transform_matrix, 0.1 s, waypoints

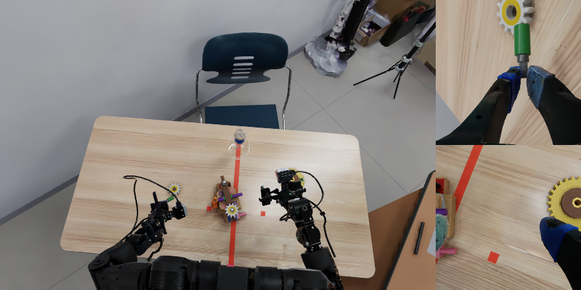R 354 -128 169, 61 29 -74, 33 -94 -10, 77. L 279 269 75, 67 1 -74, -71 -27 -65, 6. Camera -28 50 1249, 44 3 -90, 9 -100 1
right matrix: 0.721 0.326 0.611 0.354 0.181 -0.940 0.289 -0.128 0.669 -0.098 -0.737 0.169; gripper: 0.077
left matrix: 0.206 -0.714 0.669 0.279 -0.964 -0.266 0.013 0.269 0.168 -0.648 -0.743 0.075; gripper: 0.006

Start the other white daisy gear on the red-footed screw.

right matrix: 0.721 0.324 0.612 0.329 0.187 -0.942 0.278 -0.185 0.667 -0.086 -0.740 0.159
left matrix: 0.356 -0.646 0.675 0.251 -0.841 -0.536 -0.070 0.276 0.407 -0.543 -0.734 0.065; gripper: 0.000
